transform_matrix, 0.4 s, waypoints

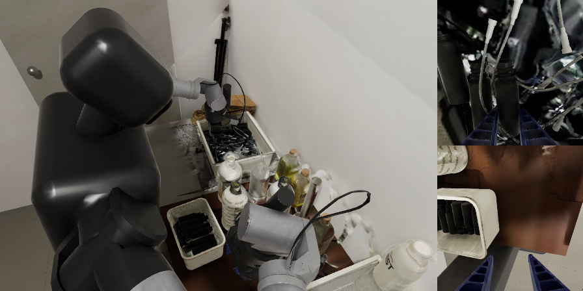R 216 -191 198, -6 30 -95, 0 -95 -30, 39. L 424 440 11, 8 9 -99, -24 -96 -11, 23. Camera 65 -454 906, 28 66 -70, 92 -39 0
right matrix: 0.998 0.004 -0.057 0.216 0.021 -0.952 0.304 -0.191 -0.053 -0.305 -0.951 0.198; gripper: 0.039
left matrix: 0.967 -0.240 0.079 0.424 -0.247 -0.965 0.092 0.440 0.054 -0.109 -0.993 0.011; gripper: 0.023

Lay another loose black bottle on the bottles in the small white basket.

right matrix: 0.998 0.006 -0.058 0.216 0.023 -0.953 0.302 -0.191 -0.053 -0.303 -0.952 0.198; gripper: 0.040
left matrix: 0.968 -0.238 0.081 0.420 -0.245 -0.965 0.093 0.434 0.056 -0.110 -0.992 0.026; gripper: 0.010
